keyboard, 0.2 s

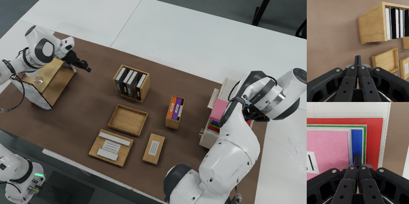R 416 901 432, -15 99 5, 89 16 -42, 0. L -364 988 781, 54 84 1, 75 -48 -46, 1. Camera 1189, 0 87 50, 100 0 0

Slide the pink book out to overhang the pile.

R> a5 w2
